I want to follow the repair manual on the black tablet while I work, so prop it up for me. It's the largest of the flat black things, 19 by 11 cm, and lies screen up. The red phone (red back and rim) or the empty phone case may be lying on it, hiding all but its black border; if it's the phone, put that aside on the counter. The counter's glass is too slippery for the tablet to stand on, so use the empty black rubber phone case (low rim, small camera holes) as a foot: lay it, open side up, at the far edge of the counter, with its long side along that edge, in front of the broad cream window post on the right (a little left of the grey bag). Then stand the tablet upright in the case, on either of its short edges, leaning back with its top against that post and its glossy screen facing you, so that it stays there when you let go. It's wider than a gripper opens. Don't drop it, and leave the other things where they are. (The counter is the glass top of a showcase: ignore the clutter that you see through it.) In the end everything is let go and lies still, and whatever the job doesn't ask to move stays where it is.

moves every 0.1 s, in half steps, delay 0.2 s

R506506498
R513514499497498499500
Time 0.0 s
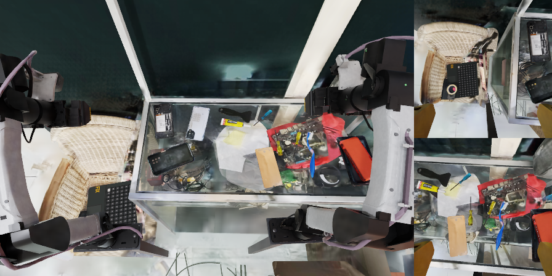C563 R577640346496587549600502504094 L402642340499588547600499505094

R530530495496494498500
R546542495497492499500
R553550495497488499500
R551548494497484499500
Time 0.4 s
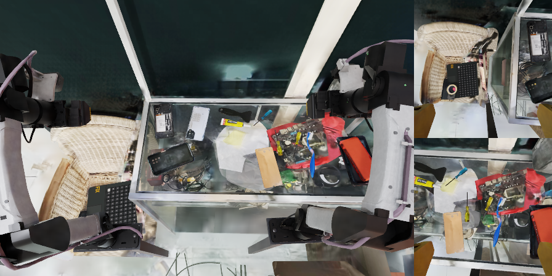C563 R581645345497589545600501504094 L402642340499588547600499505094

R549546495499482498500
R550550497497482499500
R551556499497482499500
R552558500497482499500
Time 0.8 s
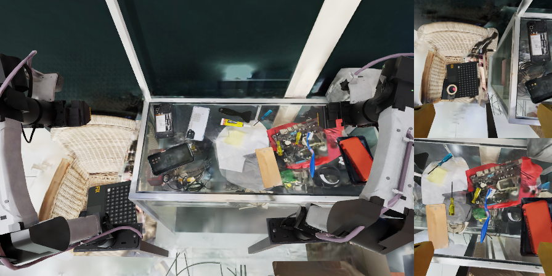C563 R591654342497591541600501506094 L402642340499588547600499505094

R533538503500484500500
R534536502500484500500
R543542504500486500500
R555554501496486500500
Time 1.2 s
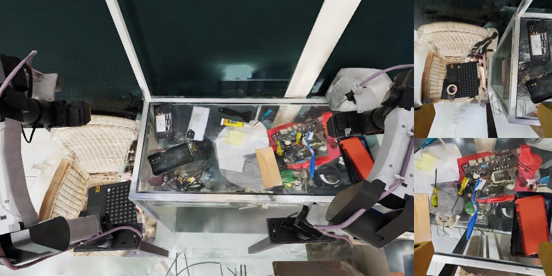C563 R599663341495593536599501512094 L402642340499588547600499505094

R536540501497488502500
R538540500498488501500
R546542502502488499500
R557556500497488499500
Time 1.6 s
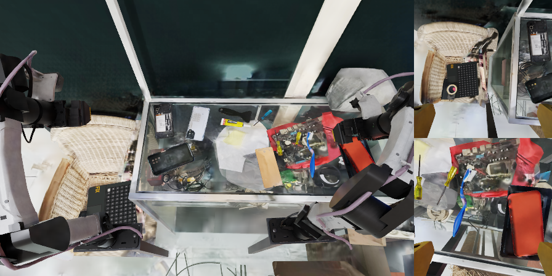C563 R607671339494595531599501516094 L402642340499588547600499505094

R536542501498488501500
R538542500498488501500
R548544498499488498500
R550550497497490499500
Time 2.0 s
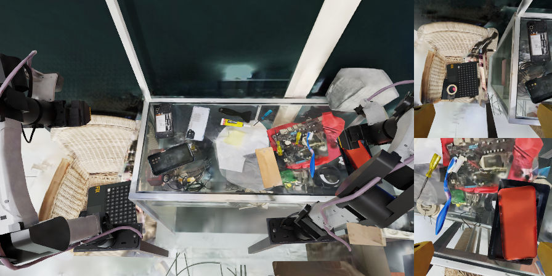C563 R614679339493596528598502520094 L402642340499588547600499505094

R545548496496490500500
R538540497497490499500
R539534499498492497500
R533524500500494496500
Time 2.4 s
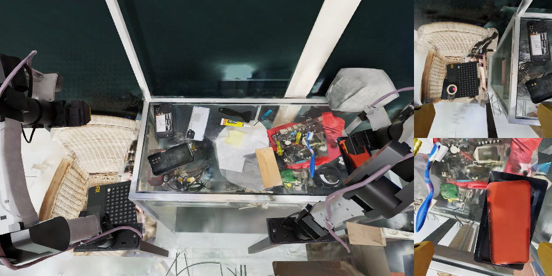C563 R621687338491596525597503524094 L402642340499588547600499505094

R528518499500496496500
R526516500
R526516500499498498500
R523516500
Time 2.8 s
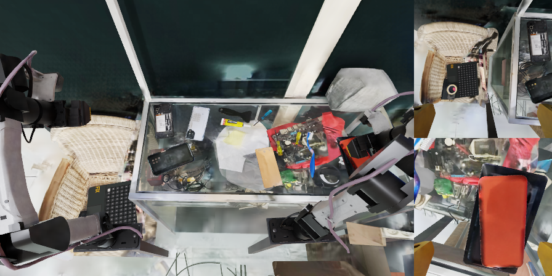C563 R625691337491597524596503527094 L402642340499588547600499505094

R524512501501498497500
R525506503501498494500
R527506505
R522504505
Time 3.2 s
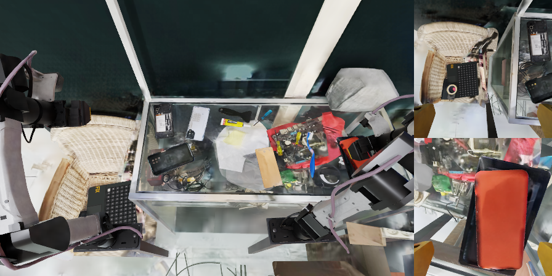C563 R627694336490597522596504528094 L402642340499588547600499505094

R520502506
R519498507
R518498505
R516496507
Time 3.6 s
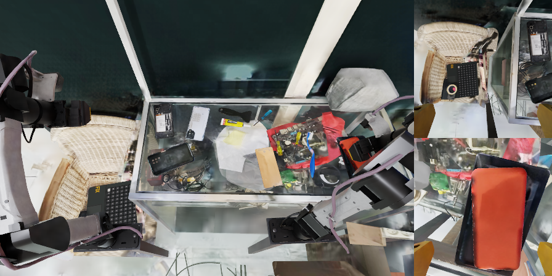C563 R628695336490597521596504529094 L402642340499588547600499505094

R516496507
R516496507
R516496507
R516496507
R513496506
R511496507
R509494506
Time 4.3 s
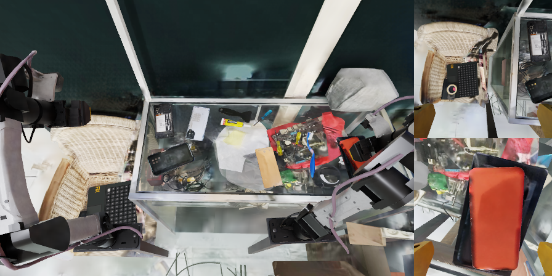C563 R629695336491597522596503528094 L402642340499588547600499505094

R508494505
R505494504
R505494504
R505496504
R505496504
R505496504
R505496504
R505496504
R504496502
R503496501
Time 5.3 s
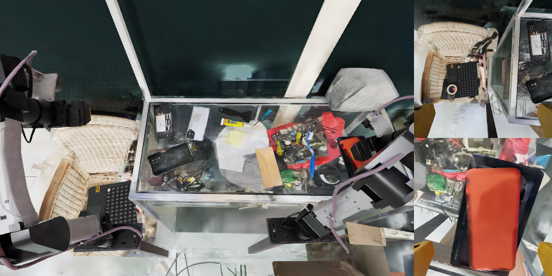C563 R630695337491597522596502528094 L402642340499588547600499505094

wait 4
R502508499
R502516499
R505542497
R502562492
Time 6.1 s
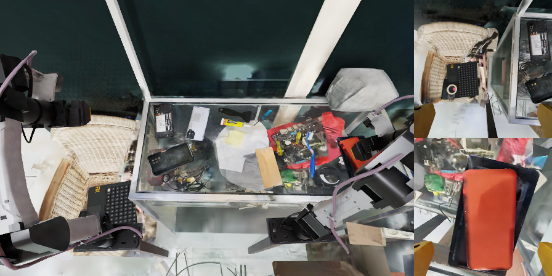C563 R631695337493597523596501528094 L402642340499588547600499505094

R492562484494500509500
R484562482492498510500
R486556485495498508500
R483556485495498508500
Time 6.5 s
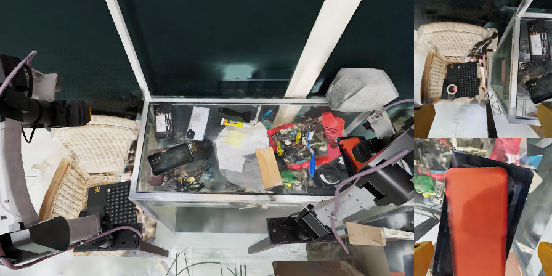C563 R634701338494597525596498528094 L402642340499588547600499505094

R480548484494500509500
R479542485495500508500
R480536487495500508500
R479538485495500508500
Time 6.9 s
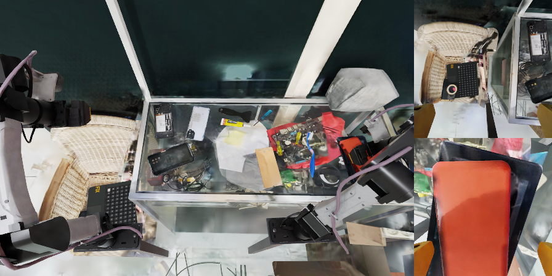C563 R635706338494597524596498528094 L402642340499588547600499505094

R480538487495500508500
R479534485495500508500
R479532485495500508500
R479532485495500508500
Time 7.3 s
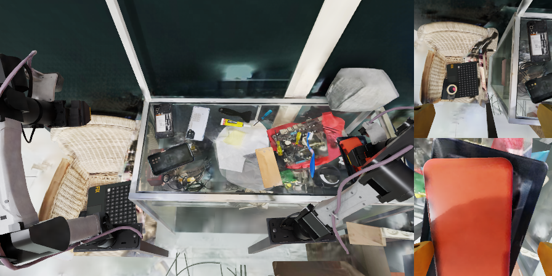C563 R635709338495597525596498528094 L402642340499588547600499505094

R479530485495500508500
R479530485495500508500
R476530484493500507500
R476530484493500507500
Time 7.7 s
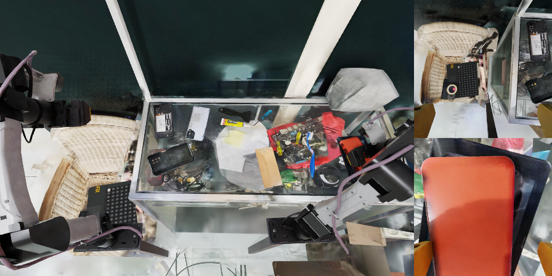C563 R635710338495597525596498528094 L402642340499588547600499505094

R478530483493500507500
R478530483493500507500
R478530483493500507500
R478530483493500507500
R474524481493500507500
R472518478493500507500
R468510475493500507500
R466504472493500507500
R467504474494500506500
R471506476494500506500
R478506483
R482510486
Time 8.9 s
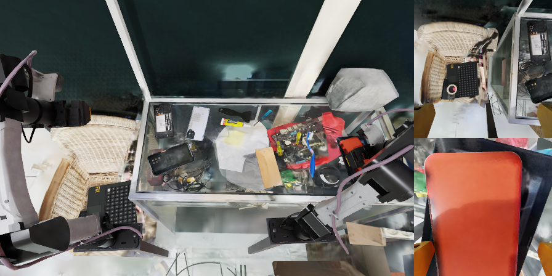C563 R634711337493597524596500528094 L402642340499588547600499505094

R482512486
R482516486
R484520489
R483518487
R482518486496500505500
R479518485496500505500
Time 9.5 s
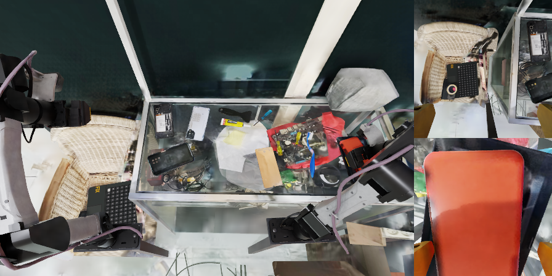C563 R634711337494597524596499528094 L402642340499588547600499505094

R482518486496500505500
R480516484494500506500
R482516486496500505500
R482516486496500505500
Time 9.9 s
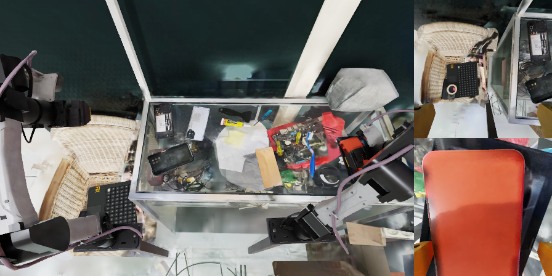C563 R634712337494597524596499528094 L402642340499588547600499505094

R480514487496500505500
R480516487495500508500
R480516487495500508500
R480514487496500505500
R480514487496500505500
R480514487495500508500
R482514486494500506500
R482514486496500505500
R480514487496500505500
R480514487497500507500
R480514487497500507500
R480514487497500507500
R480514487497500507500
R480514487497500507500
R485510491
R486508492
R486508492
R486508492
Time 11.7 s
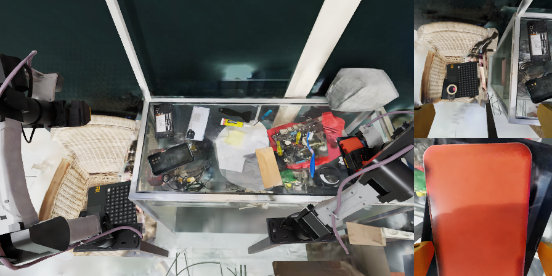C563 R633712336493597523596500528094 L402642340499588547600499505094

R482508495498498504472
R480508498498500504472
R486504500498500504486
R486504497498500504491
R487504499499500503491
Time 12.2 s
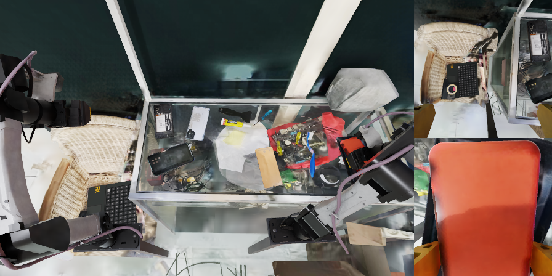C563 R633713336493597523596500528075 L402642340499588547600499505094

R487504499499500503491
R486494497
R487484499
R486456497
R488428500
R474414507
R471406521509500487490
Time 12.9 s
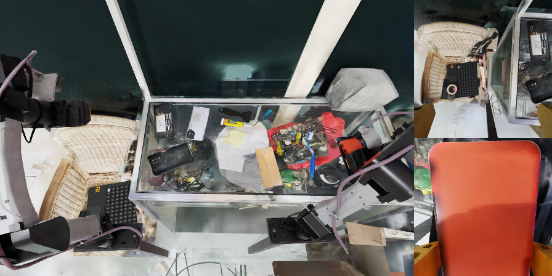C563 R630712334489597520596505528075 L402642340499588547600499505094

R447424524509500487490
R426450521509500492490
R410476507
R406486505
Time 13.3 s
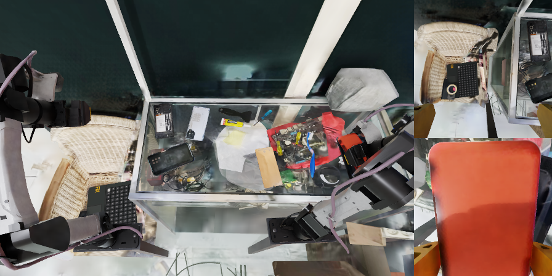C563 R624702335491597521596503530075 L402642340499588547600499505094

R410486507503504498490
R411484509503506498490
R439484505503506498490
R439486505503508498490
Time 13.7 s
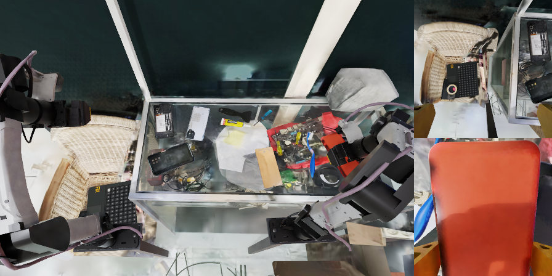C563 R609702335490597520595504531075 L402642340499588547600499505094

R431490503504506495490
R411490504505504497490
R438488503503506498490
R441488504503510498490
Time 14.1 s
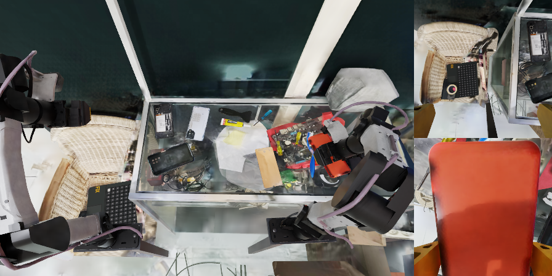C563 R598702335490598520595503532075 L402642340499588547600499505094

R433492502503508498490
R414492502503506498490
R440490502504508500490
R443490503504510500490
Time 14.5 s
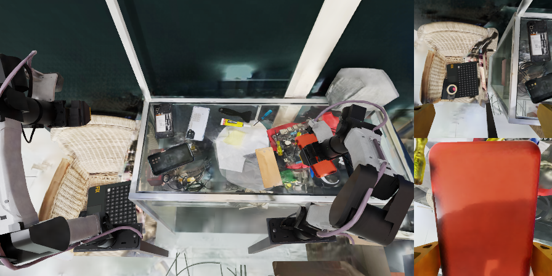C563 R586701335491598519594502533075 L402642340499588547600499505094

R436492503505510497490
R416492501505508497490
R442492501504510500490
R444492502504512500490
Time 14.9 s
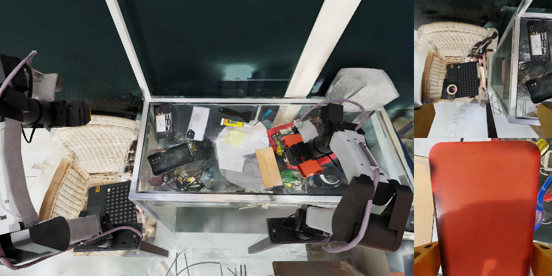C563 R575701335491598519594502534075 L402642340499588547600499505094

R436492503506512498490
R416492501504508500490
R443492500504510500490
R446492504504512500490
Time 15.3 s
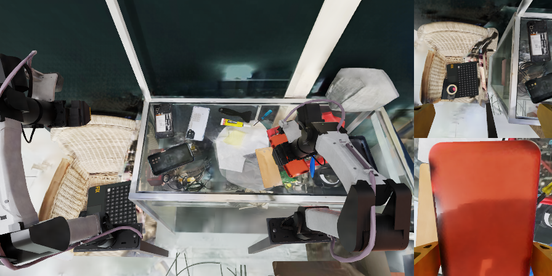C563 R563702336491598519594502534075 L402642340499588547600499505094

R438492506506512498490
R419494506506508498490
R443490510506510498490
R441486516507512500490
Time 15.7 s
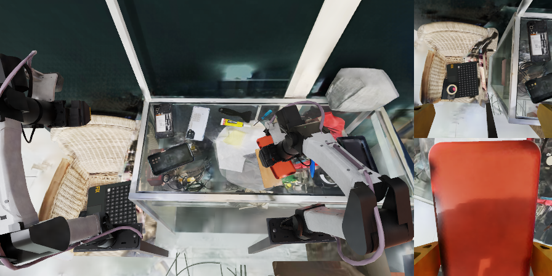C563 R552702334492598518594502534075 L402642340499588547600499505094

R431480525510512501490
R412478525511508503490
R436478522511510503490
R436478522511510503490
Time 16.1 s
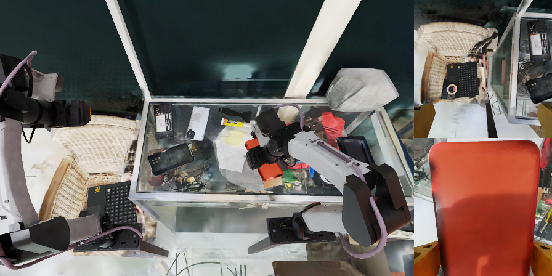C563 R542704333493598517594501534075 L402642340499588547600499505094

R427478522512510500490
R412478522510506501490
R410480521511508503490
R408484520511508503490
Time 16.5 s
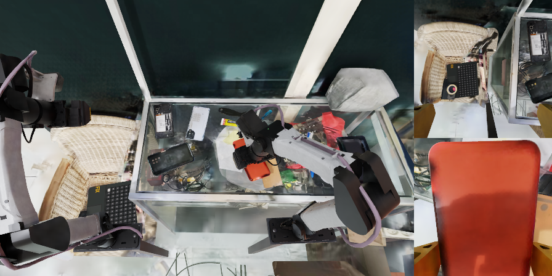C563 R531704334494598517594500533075 L402642340499588547600499505094

R433484518511508503490
R448496519511508503490
R455506519511508503490
R460520518511506503490
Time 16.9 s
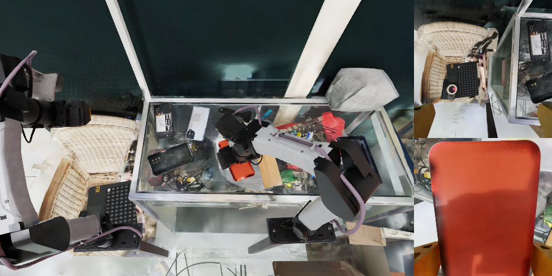C563 R520705334494598517594500533075 L402642340499588547600499505094

R471522514509504504490
R481518512508504502490
R494520502506502498490
R500526496
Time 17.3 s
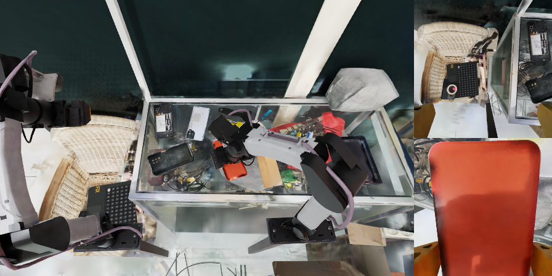C563 R514709336492598520595501531075 L402642340499588547600499505094

R501522494
R500518496
R501516497
R501518497
